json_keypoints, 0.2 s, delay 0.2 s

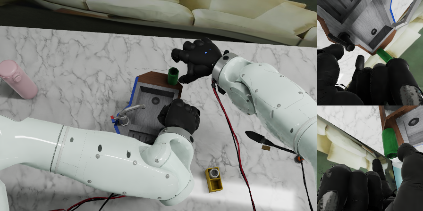R 569 -61 314, -20 62 -75, -96 -29 2, 44, tips 5 -121 193, 7 -173 190, -10 -138 116, 10 -132 107, 20 -121 92. L 413 -52 308, 0 0 -100, 99 -13 0, 36, tips -7 132 193, -3 178 198, -10 135 108, 3 134 100, 19 124 93. Camera 168 -31 1122, 34 3 -94, 8 -100 0
{"right": {"points": [593.6, -136.2, 404.5, 599.6, -52.1, 313.3, 538.4, -70.5, 314.7], "thumb": [5.3, -120.9, 192.8], "index": [7.0, -173.3, 189.9], "middle": [-10.3, -138.0, 115.9], "ring": [10.5, -132.5, 107.2], "little": [20.1, -121.2, 92.2]}, "left": {"points": [413.7, -52.0, 427.6, 441.2, -55.9, 307.6, 385.6, -48.6, 307.7], "thumb": [-7.1, 131.9, 193.2], "index": [-3.4, 177.9, 198.1], "middle": [-9.7, 134.7, 108.2], "ring": [3.0, 134.0, 100.4], "little": [19.4, 123.8, 92.5]}}

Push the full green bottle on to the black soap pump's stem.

{"right": {"points": [599.2, -173.2, 358.0, 603.7, -65.5, 295.7, 539.9, -83.1, 295.9], "thumb": [5.8, -121.4, 192.6], "index": [7.3, -172.7, 189.6], "ring": [10.4, -132.5, 107.1]}, "left": {"points": [413.7, -51.9, 427.8, 440.6, -55.7, 307.7, 386.3, -48.5, 307.8], "thumb": [-7.1, 131.6, 193.3], "index": [-3.5, 178.1, 198.1]}}
